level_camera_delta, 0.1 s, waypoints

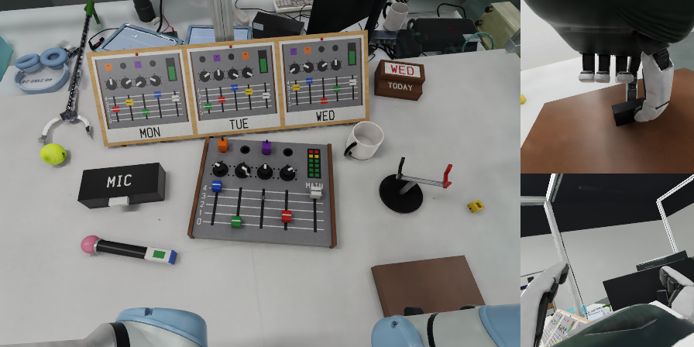R 706 401 708, -78 -38 49, 40 30 86, 94, tips 37 78 213, 34 190 206, 11 102 144, -14 105 142, -31 108 141. L 422 719 -50, 0 100 1, 99 0 11, 19, tips -28 101 209, -31 136 210, -14 98 148, 10 103 143, 26 109 141. Camera 779, 0 89 46, 100 0 0

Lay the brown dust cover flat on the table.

L498508501500500501481t500500500i500500500
